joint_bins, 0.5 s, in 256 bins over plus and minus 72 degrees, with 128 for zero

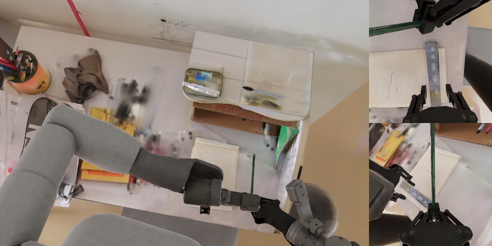R joints 13 73 -74 -98 63 -9 24, 252 -175 61, 31 77 -55, 70 -58 -42, 4. L joints -55 10 102 -96 -93 67 39, 222 -63 34, 2 -10 -99, -99 -17 0, 39. Camera 140 -21 1105, 24 8 -97, 30 -95 0

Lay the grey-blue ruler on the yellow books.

128 128 128 128 128 128 128 0 128 127 129 131 130 126 126 142
